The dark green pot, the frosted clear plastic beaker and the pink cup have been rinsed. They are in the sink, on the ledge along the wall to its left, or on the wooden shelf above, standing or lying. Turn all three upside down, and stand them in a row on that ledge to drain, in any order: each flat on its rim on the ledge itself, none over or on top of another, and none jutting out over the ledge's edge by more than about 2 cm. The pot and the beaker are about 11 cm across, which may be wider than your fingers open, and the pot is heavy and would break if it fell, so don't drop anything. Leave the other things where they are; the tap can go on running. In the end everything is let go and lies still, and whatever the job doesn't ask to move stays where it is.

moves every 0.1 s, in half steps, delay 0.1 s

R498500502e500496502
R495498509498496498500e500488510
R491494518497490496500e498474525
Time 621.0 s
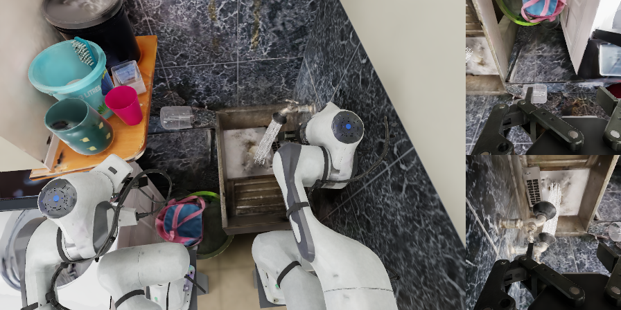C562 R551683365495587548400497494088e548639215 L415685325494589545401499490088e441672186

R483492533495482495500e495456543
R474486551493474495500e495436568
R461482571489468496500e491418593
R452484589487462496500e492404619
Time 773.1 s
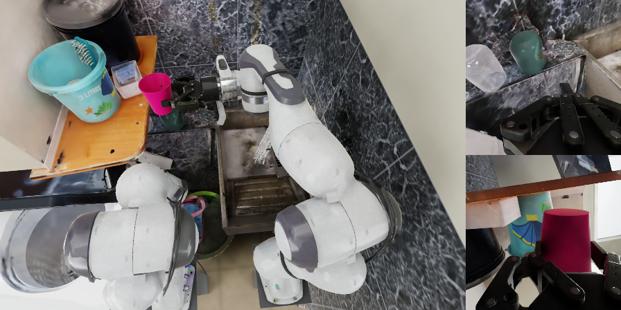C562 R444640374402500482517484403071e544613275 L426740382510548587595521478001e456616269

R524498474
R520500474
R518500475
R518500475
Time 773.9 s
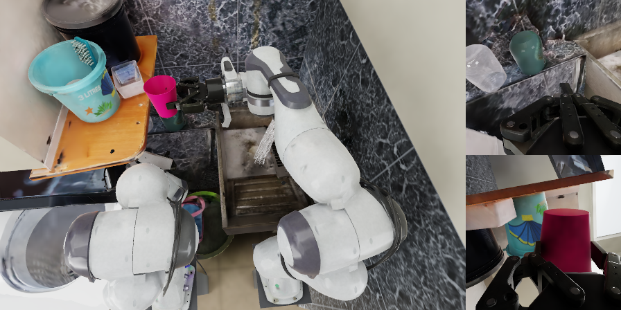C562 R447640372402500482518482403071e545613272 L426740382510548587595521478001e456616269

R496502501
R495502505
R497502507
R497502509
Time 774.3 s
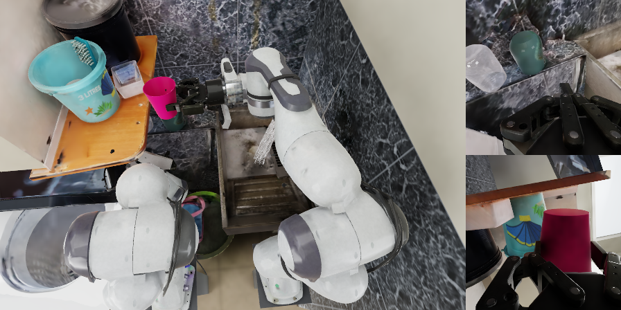C562 R447640371402500482518482403071e545613271 L426740382510548587595521478001e456616269

R497502509
R497502509
R497502509
R497502507
R497502507
R497502507
R497500507
R497500507
R497498505
R497496505
R498496502
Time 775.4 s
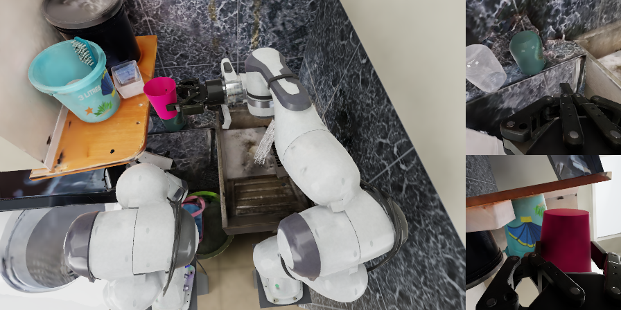C562 R447641371402500482518482403071e545613271 L426740382510548587595521478001e456616269

R498496502
R498498502e500500502
R497502509496502501490e499500508
R495506519488502500490e497500517
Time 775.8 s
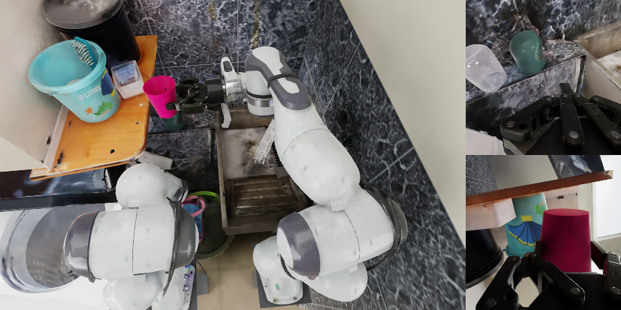C562 R447640372402500482518482403071e545613272 L426740382510548587595521478001e456616269

R493510532478504500490e492500528
R491514544467504499490e489500540
R490516559458506501490e487502553
R488520573450508502490e482502564
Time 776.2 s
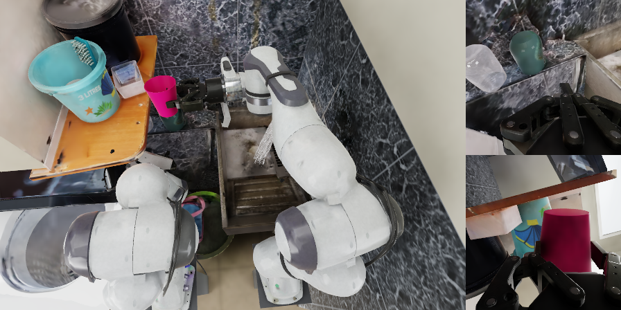C562 R447643375401501483516472405071e544613275 L426740382510548587595521478001e456616269

R488526585442508504490e480506574
R488532595436508503490e477510583
R487540606430510504490e475514591
R486548612424510505490e473518596
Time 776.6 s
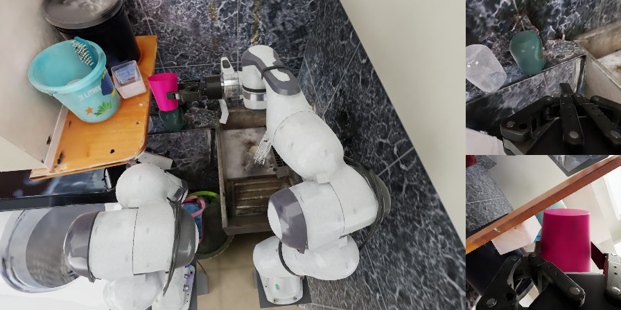C562 R445648386401498487512447416070e541614285 L426740382510548587595521478001e456616269

R487558618418510506490e472524600
R488568622414510506490e471530604
R491578625412512505490e469538607
R491588625410512505490e467544607
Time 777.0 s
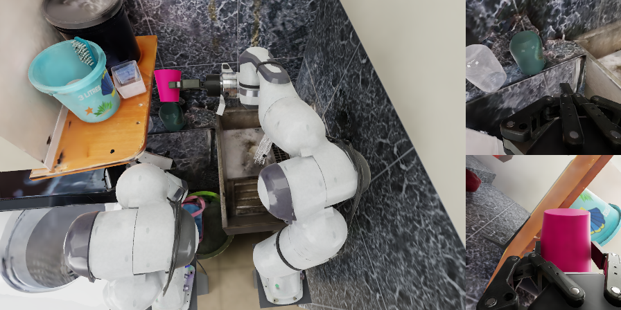C562 R443661404400494495508415448070e537618301 L426740382510548587595521478001e456616269

R490598623408510507490e467552605
R490606621406510508490e465558605
R490618619404510510490e463566604
R489628615404512510490e462572600
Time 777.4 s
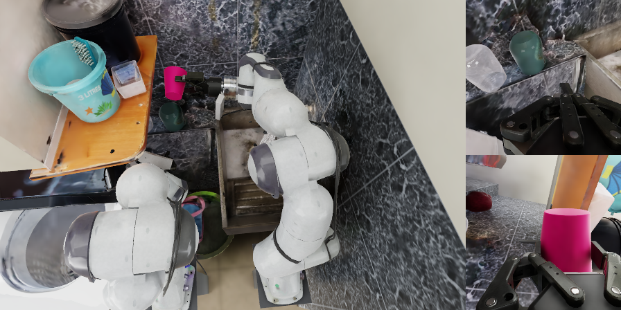C562 R443675419400492503507401487070e533624314 L426740382510548587595521478001e456616269

R490634609404512510490e463578595
R493640603405512512490e464582589
R496642596407510512490e465586583
R501644589409512513490e467590579
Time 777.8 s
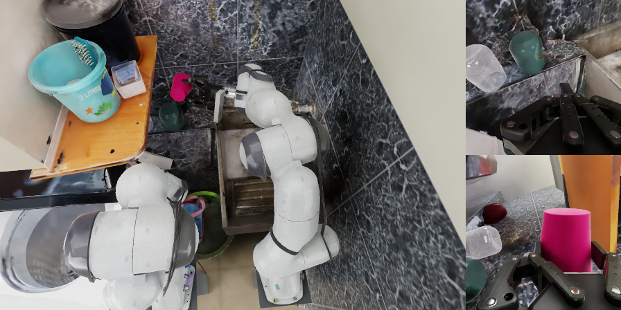C562 R443700435401492513512409541070e528637330 L426740382510548587595521478001e456616269

R501646581411512513490e467592570
R504646572413512515490e470592564
R505644564417512514490e471592558
R505640556423512515490e472592549
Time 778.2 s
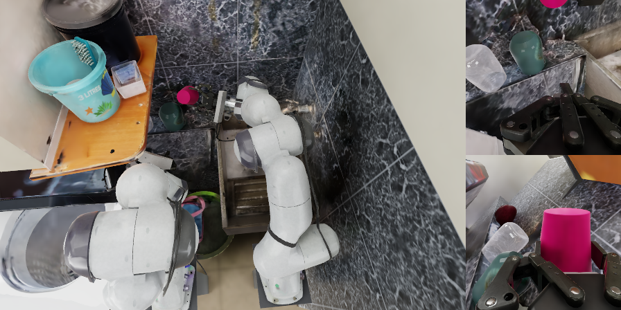C562 R444721444402494520519433572070e525648339 L426740382510548587595521478001e456616269

R508634549427512514490e475588543
R507626543433512513490e476584537
R508618537437512513490e479578530
R509606531443512512490e480572524
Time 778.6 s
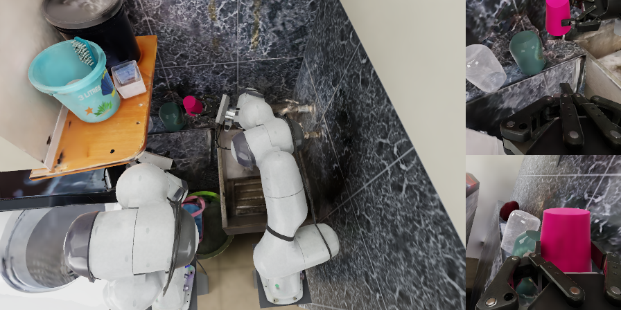C562 R446745450404497527527469591070e523662347 L426740382510548587595521478001e456616269

R508592525451510512490e481564519
R508578521457510511490e482554513
R507562519465508508490e483544509
R505546517473508507490e487532506
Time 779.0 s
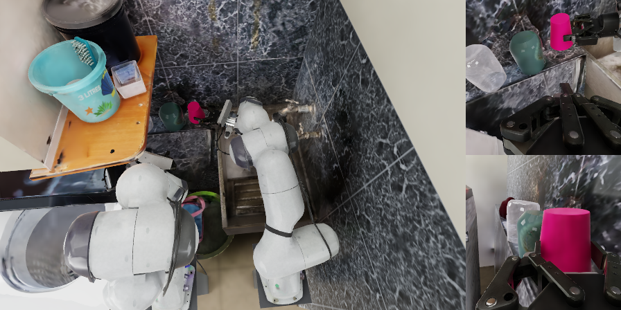C562 R448759451405499531531492595070e522671350 L426740382510548587595521478001e456616269

R503526516482506503490e488520502
R500510514490506502490e490510500
R500498512494504501490
R500494510496504501490
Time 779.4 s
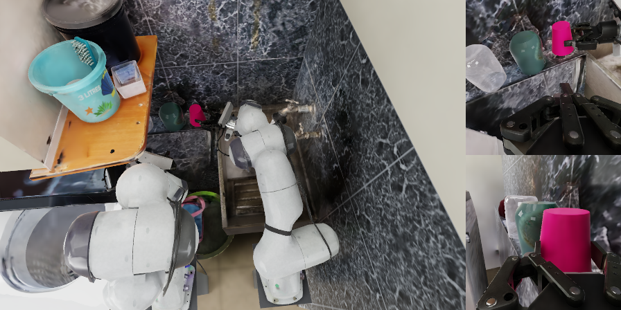C562 R448764452405500532532498595070e521675351 L426740382510548587595521478001e456616269

R500494510
R499496508
R499496506
R498498502
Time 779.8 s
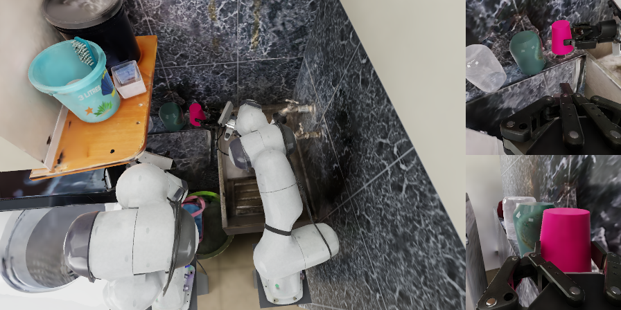C562 R448763453406500533533500594070e521675350 L426740382510548587595521478001e456616269

hold
hold
R504498499
R504498499
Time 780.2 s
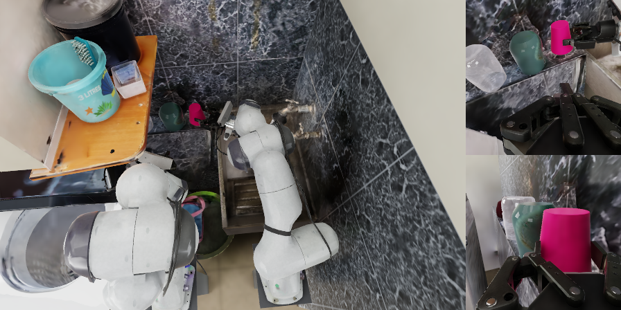C562 R448763453406500533533500594070e520675350 L426740382510548587595521478001e456616269

R504498499
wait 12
R507516507
R511532514
R511534514
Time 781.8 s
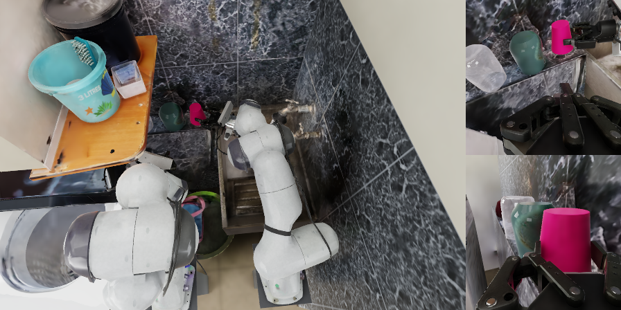C562 R448763454406501534534500594070e520675350 L426740382510548587595521478001e456616269

R509546519
R506548523
R502548524
R498540523
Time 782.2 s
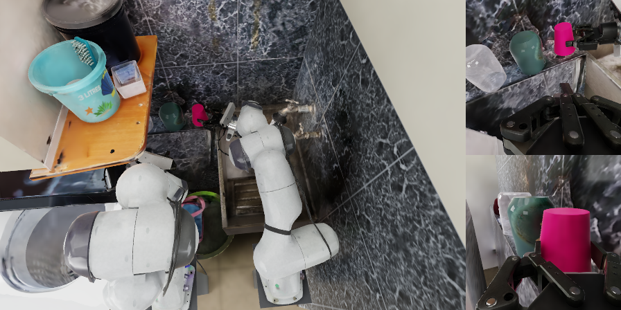C562 R451768455406501535535501594070e521678351 L426740382510548587595521478001e456616269

R495536517
R494532513
R494526511
R493526509
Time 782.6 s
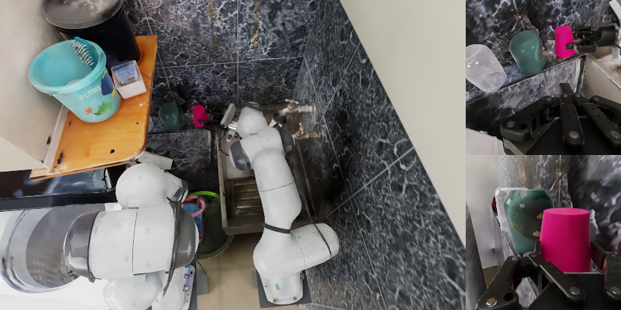C562 R451771456406501535535501594070e521682352 L426740382510548587595521478001e456616269

R493528509
R493526509
R493528509
R495530509
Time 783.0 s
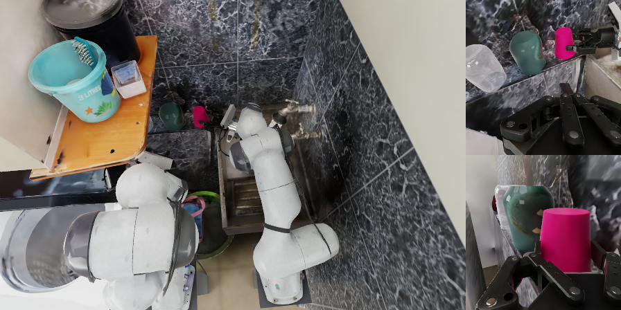C562 R451773456406501535535501594070e521683352 L426740382510548587595521478001e456616269

R495526509
R495522509
R495518509
R493514507
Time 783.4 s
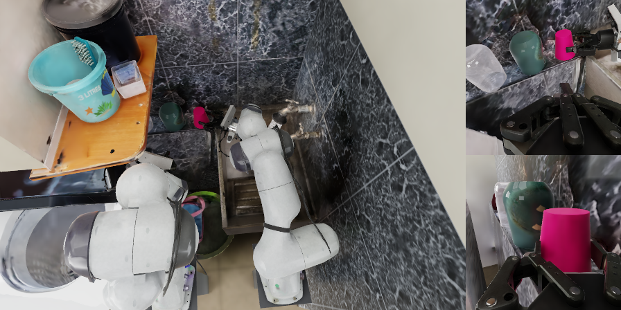C562 R451775456406502534534501594070e521685353 L426740382510548587595521478001e456616269

R495510507
R495506507
R497502505
hold
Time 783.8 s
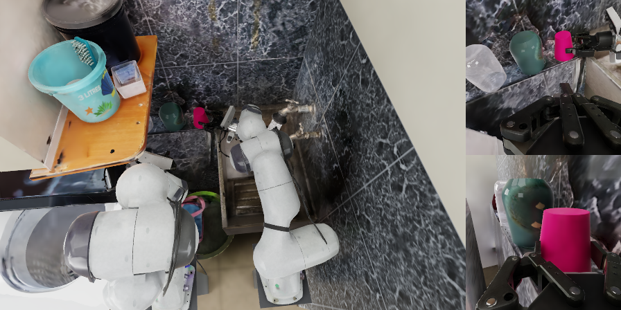C562 R451776457406500534534501594070e522688353 L426740382510548587595521478001e456616269

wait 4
R502504498
R502508498
R502508498
R502508498
R502508498500500498519
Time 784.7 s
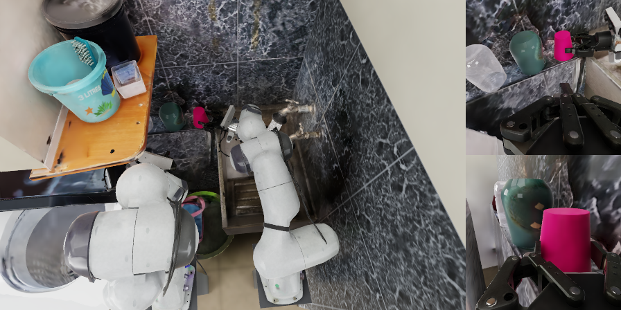C562 R450776458406500533533500594070e522689353 L426740382510548587595521478001e456616269

R502508498500500498519
R502508498500500498519
R500506498500500498514
R496498499
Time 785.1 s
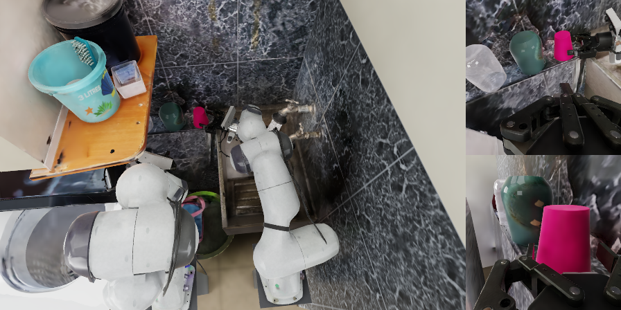C562 R451778457406500534534501594088e522689353 L426740382510548587595521478001e456616269

R492492501
R492490501
R494492501
R496494501
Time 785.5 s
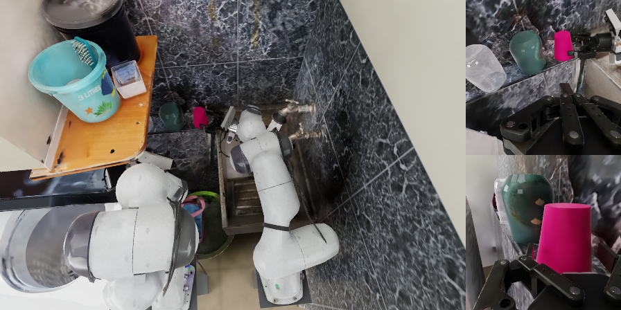C562 R451778457406500533533500594089e522690353 L426740382510548587595521478001e456616269

R500496500
hold
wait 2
R504474499
R504452499
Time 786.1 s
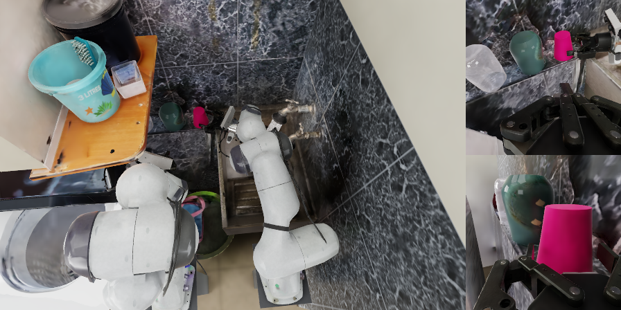C562 R450777457406500533533500594089e521689353 L426740382510548587595521478001e456616269

R506428497
R507414493
R505402481
R499392472
